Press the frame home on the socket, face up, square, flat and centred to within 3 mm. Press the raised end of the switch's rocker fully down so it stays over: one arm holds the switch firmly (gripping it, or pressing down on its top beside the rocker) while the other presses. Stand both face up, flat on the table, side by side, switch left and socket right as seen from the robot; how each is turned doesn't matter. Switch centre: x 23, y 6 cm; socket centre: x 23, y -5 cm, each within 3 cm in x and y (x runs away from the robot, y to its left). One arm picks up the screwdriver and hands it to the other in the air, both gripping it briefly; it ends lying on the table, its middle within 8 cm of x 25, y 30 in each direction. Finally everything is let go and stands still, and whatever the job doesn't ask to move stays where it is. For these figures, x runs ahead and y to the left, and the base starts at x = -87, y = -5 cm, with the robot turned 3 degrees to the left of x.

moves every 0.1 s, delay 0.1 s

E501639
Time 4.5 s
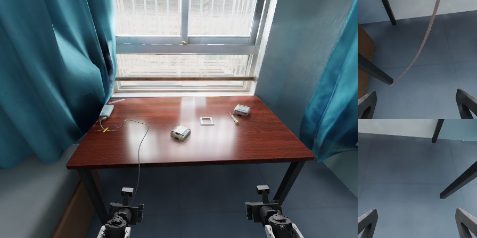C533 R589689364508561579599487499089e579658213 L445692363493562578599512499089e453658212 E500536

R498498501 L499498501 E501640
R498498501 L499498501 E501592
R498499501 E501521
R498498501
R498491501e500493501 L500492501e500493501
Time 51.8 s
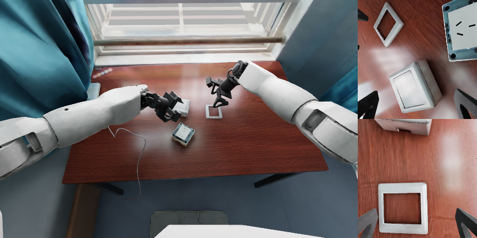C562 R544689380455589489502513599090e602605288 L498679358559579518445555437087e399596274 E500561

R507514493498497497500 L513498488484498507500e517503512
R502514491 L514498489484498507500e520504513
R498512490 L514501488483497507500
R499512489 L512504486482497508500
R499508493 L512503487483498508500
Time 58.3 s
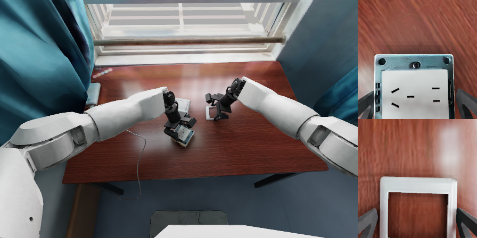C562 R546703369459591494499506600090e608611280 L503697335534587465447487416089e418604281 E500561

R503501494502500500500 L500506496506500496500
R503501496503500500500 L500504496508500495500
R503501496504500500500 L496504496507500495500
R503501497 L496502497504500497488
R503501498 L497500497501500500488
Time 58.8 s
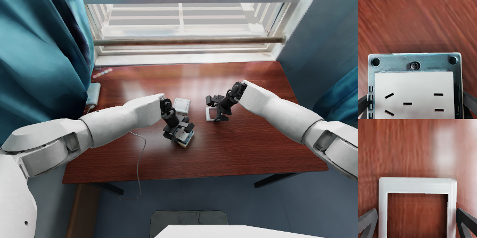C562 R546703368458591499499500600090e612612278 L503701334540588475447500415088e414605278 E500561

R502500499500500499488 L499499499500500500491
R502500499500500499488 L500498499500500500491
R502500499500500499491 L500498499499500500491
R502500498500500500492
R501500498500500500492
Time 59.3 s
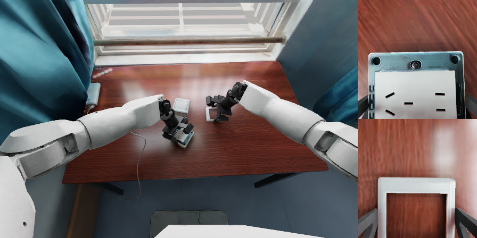C562 R546703367459591499498500600086e613612277 L503701334540588475447501415087e413606277 E500561

R502493498
R501485497500501500490
R503478488500507500490 L500491500
R503473480500512500490 L501482501
R505477474500514501490 L503470506501498500490
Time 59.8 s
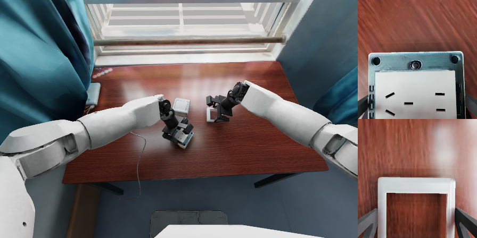C562 R546698364460592502505500600086e618611274 L503700333540588474446499416087e412605277 E500561

R508484470500514501490 L506462512501497499490
R505490475500511501490 L506464515502497499490e494491502
R503492476499510501490 L510469522502494499490e502495505
R501488479500511501490 L515475523501492500490
R499485478500510501490 L518478522500492500490
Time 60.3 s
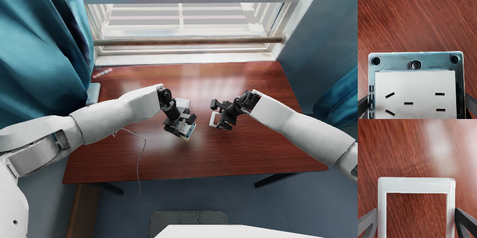C562 R549692352462592511528500596086e630613261 L505686338542588478453500412087e411603278 E500561

R501489477500510501490 L524482526500491499490
R503491478500510501490 L528484533501489498490
R503492478499510501490 L528487534502489499490
R501492481499508501490 L527492532501489500490
R500492485500507501490 L527494532500488499490
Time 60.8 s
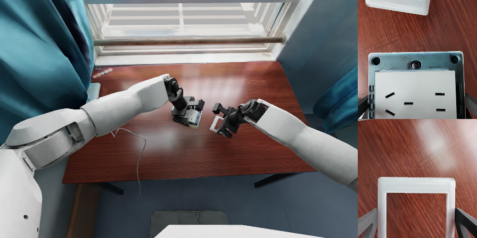C562 R550687342464592518545500589086e635616249 L514682351544588485470499405087e419603283 E500561

R500492487500506501490 L528495533501488499490
R499494490500504501490 L528500531501489499490
R500495493500503500490 L527505530501489499490
R500494496500503500490 L527506529501490499490
R499493499e505493502 L524513523500492499490
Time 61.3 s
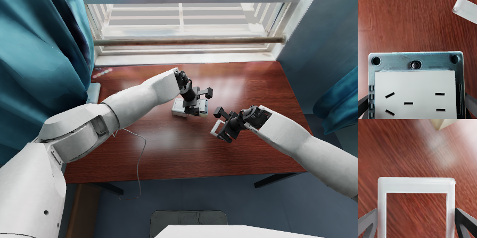C562 R550686336466592521553500585086e636618243 L524684367546589496491500400087e434606288 E500561

R499495501e506491505 L520519517500493499490e537510501
R501495504 L516519512500495499490e531509499
R501491508 L511519504
R499491508 L508515502
R500492506 L505511503501499500490
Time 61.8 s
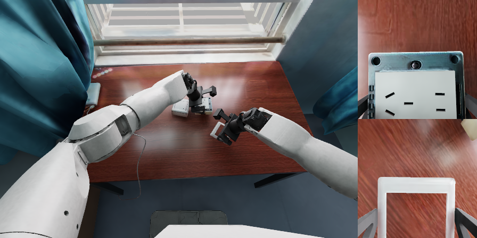C562 R550687334467592520554501584086e638617243 L530694373547588500500500400087e448610288 E500561

R500494504e506490507 L505505503
R500496502e507489507 L504504502
R502496503 L504503502
R500497502 L505504502
R498500498 L505502502
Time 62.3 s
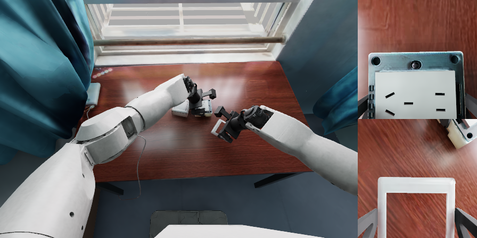C562 R551685336467592522554500584086e639615245 L530699374547588500501500400087e451611288 E500561

R498501498 L504502501
Re506489507 L503503501
Re507487508 L504503501
R503496503 L504501501
R504495505 L504498501
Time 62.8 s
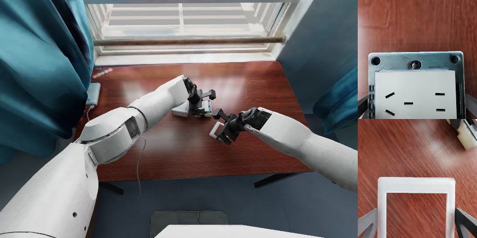C562 R550686335466592520553501585086e640613246 L531701374547588501501500400087e453611288 E500561

L503498500
R498502496 L503498500
R498501497 L502498501
L502498501
R500498501 L502498500
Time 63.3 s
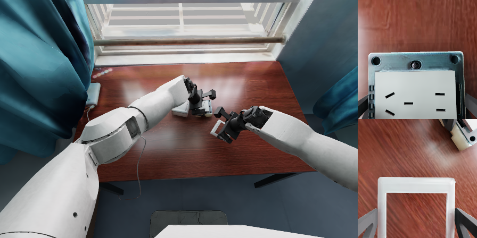C562 R550685336466592521554500584086e641612247 L531701374547588501501500400087e454611288 E500561

L501498500
hold
hold
hold
hold
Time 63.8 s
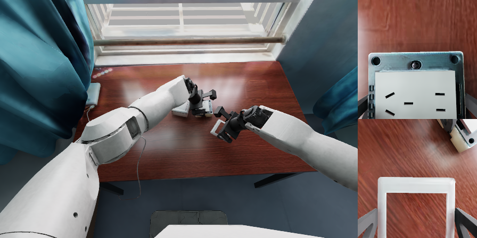C562 R550685336466592521554500584086e641612247 L531701374547588501501500400087e454611288 E500561

L500499500500500500514
hold
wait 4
L501496502
L502493504
L500485503
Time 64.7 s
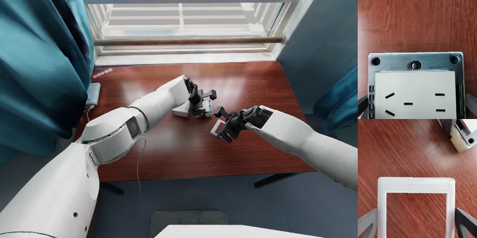C562 R550685336466592521554500584086e641612247 L532701374547588501501500400089e453611288 E500561

L497477504
R497497507500497500490e503487515 L489469505
R494495515500494500490e500483525 L478467507500498500500
R492490529501490500490e495481535 L466473507500495499500
R492484542503489500490 L459480505501494499500
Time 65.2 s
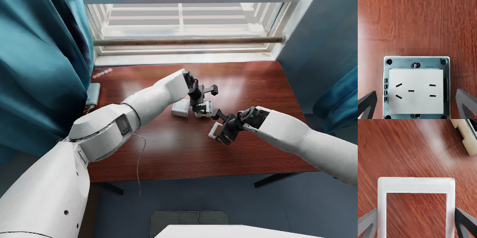C562 R548687335464592516548503588086e640609252 L530689374548588501500500400089e446609289 E500561

R489483544503489500490 L455486502500494500500
R489487527502493501490 L469494501500496501500
R488491522501493500490 L471497499500496500500
R487495522500489500490 L470494497500495499500
R487496529500488499490 L463492496500494498500
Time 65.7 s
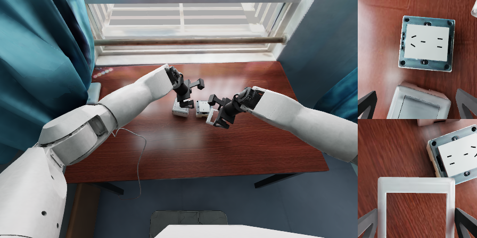C562 R544683350461591512532501595086e635603266 L515683376549587505508502400089e431607286 E500561

R488488528502492500490 L465496500500495500500
R488486531502492501490 L463498500500495500500
R486493529500489501490 L464496499500494500500e477502484
R488498532500488499490 L463494497500494499500e475502482
R487494522501492500490 L472500496499496500500
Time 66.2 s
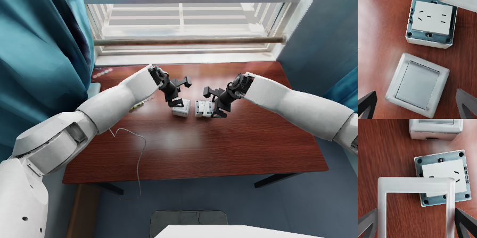C562 R540682363460591504514502599086e626599279 L500679376550586511516503401089e419607280 E500561

R487494520501494500490 L473501496499497500500
R489501518500492500490 L475498498500496500500
R494507520501493499490 L478496498500496499500
R493501513501496500490 L481497500
R494503506 L484498500
